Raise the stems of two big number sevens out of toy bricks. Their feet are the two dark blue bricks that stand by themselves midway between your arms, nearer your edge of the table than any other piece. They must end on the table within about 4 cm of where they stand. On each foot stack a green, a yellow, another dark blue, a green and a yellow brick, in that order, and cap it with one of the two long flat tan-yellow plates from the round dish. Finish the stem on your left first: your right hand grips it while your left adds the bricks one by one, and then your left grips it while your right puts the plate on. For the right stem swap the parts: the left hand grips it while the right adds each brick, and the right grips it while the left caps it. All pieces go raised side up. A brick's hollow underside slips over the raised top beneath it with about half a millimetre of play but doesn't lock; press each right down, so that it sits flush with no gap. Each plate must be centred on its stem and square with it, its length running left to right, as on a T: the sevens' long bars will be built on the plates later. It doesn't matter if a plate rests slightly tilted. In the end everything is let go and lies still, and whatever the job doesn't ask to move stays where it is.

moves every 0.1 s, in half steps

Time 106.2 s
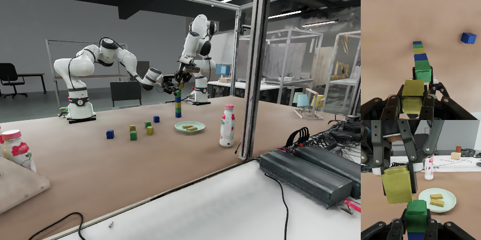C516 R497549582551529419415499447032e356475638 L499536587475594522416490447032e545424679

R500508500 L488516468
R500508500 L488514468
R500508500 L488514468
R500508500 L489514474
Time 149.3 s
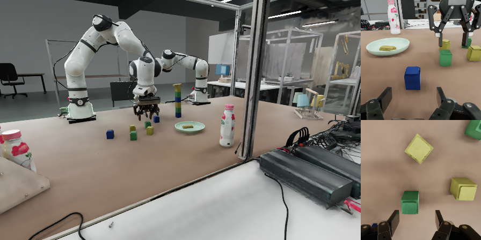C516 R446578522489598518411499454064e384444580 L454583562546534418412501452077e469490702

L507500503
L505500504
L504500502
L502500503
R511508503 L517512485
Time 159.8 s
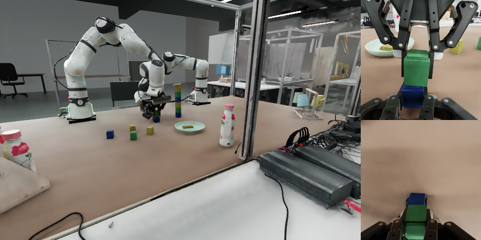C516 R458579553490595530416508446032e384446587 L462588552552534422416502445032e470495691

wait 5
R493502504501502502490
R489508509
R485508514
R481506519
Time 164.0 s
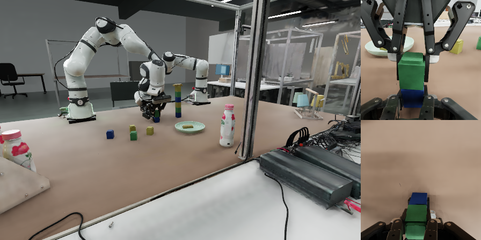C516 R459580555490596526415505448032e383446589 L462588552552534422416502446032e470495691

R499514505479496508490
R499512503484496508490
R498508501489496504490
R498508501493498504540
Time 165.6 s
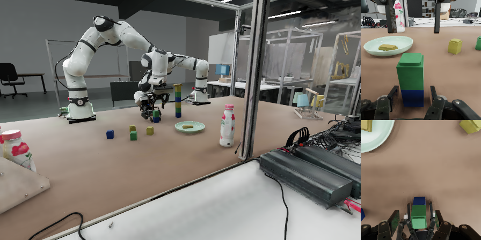C516 R463567545490598517412499453063e381444589 L461588551551534421416502446063e470496691

R483478426502528503500 L505500501500500500520
R486486431504528502500 L505500501500498500507
R486494422504532502500 L505498501
R486496415505536501500 L505498501
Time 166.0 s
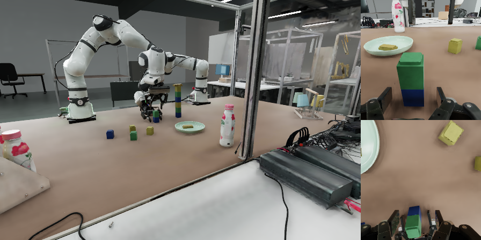C516 R461565534492598518406499467063e382444586 L461588551551534421416502446077e470496691

R488498426504532502500 L505498501
R488500418504534502500 L504482502497500499500
R490500415501538502500 L504466502
R494500424501532502500 L502460503496500498500
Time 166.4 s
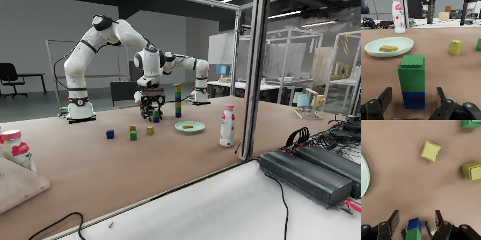C516 R459566523496598520401499485063e384445582 L462586551552533421416502446077e470495691

R497500418501534502500 L500450504493500497500
R498500412501536502500 L501444506495500496500
R499498421501532502500 L502448508
R497506418501534502500 L503462510
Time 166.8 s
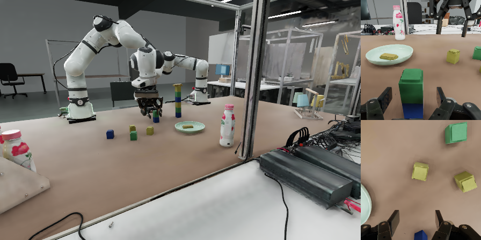C516 R458567511500598520400500502064e387447578 L461580551552530420416501446077e470495694

R497512422501536502500e535538477 L505474509
R497514434502532503500e534536482 L505484509
R498524450502520503500 L507486508
R502530464502512503500 L504490507
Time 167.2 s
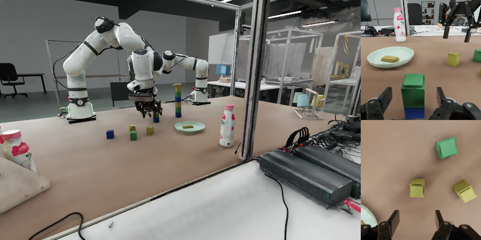C516 R457570503503598520401500517064e391451575 L462578551552529420416501446077e470493694

R503532475501506502500 L501494506
R505528481 L499498505
R505524481 L498504504
R505518481 L499504503
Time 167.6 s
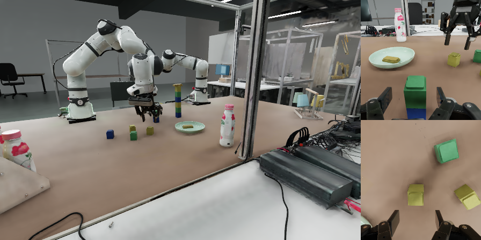C516 R457575502502598520402498519064e393454574 L462577552552530420416501446077e470491695

R506514480502502499500 L500504500
R506514480
R505514478
R506510480
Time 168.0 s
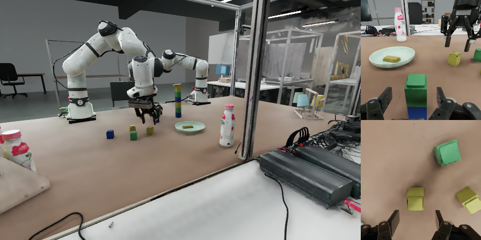C516 R457578501502598521402498521064e395456573 L462578552552530420416502446077e470491695

R507506481
R509500483
R507498484
R507496484
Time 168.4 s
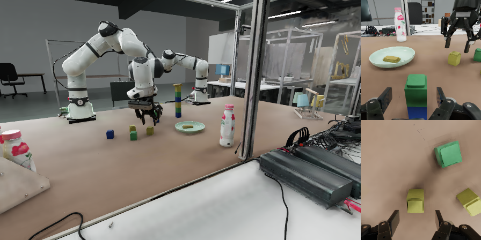C516 R457579500502598521402498521064e395457573 L462578552552530420416502446077e470491695

R505496485
R504498488
R502498492
hold
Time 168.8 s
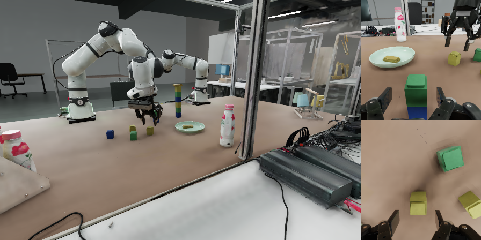C516 R458578498503598521402499521064e395457572 L462578552552530420416502446077e470491695

hold
hold
R500500504
hold
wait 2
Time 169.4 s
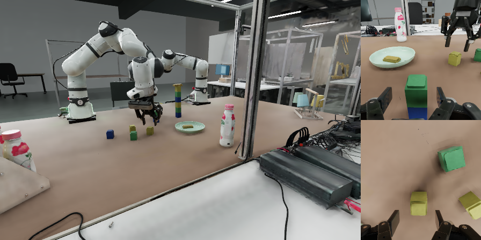C516 R458578499503598521402499520064e396457572 L462578552552530420416502446077e470491695

hold
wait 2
R497516499 L493500497
R497530499500502500500 L493498497
R496540498 L493498497
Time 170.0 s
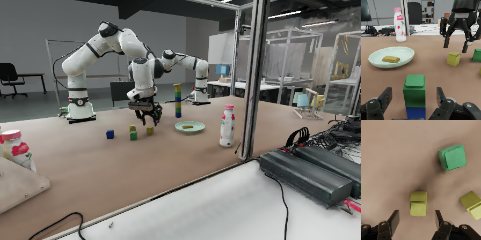C516 R458580499503598522402499520064e396458572 L461578552552530420416502446077e470491694

R495540496 L496498498
R497536495
R502528492
R505524492
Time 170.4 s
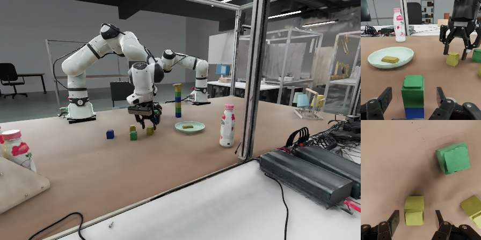C516 R457585500502597523402498521064e398461571 L461577551552530420416502446077e470491694

R506522491
R505522492
R504518491
R504512491
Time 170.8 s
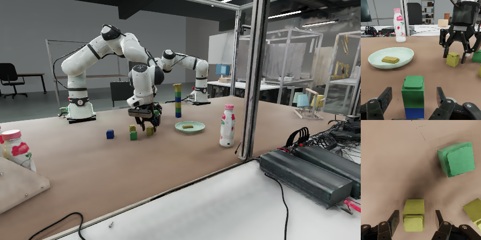C516 R457588500502597523402498521064e399462571 L461577551552530420416502446077e470491694

R504508491
R506504491 L499502498
R506502491 L501502497
R505502492
R505504492
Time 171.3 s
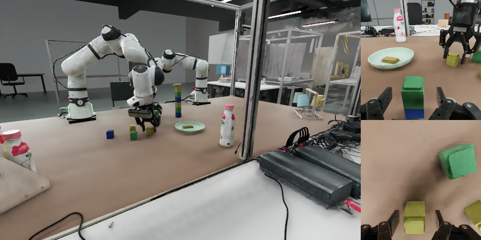C516 R457588499503598522402498521064e399463571 L461577551552530420416502446077e470491694

R504504495497502499484 L500504500498500501478
R502502499497502499484 L500504500498500501478
R500500500497502499460 L500504500498500501460
R501500502500502500460 L500504500498500501460
